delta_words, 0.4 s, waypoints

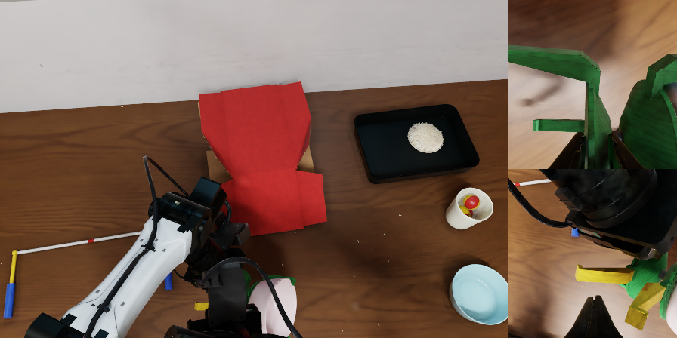R -71 672 100, -33 80 50, 94 26 20, 0. L -40 778 163, 44 86 -27, 85 -49 -19, 14. Camera 896, -1 88 47, 100 1 0

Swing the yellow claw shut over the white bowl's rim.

R right 10 down 18 away 4 tipaway 0 L down 1 tipaway 0 close 14
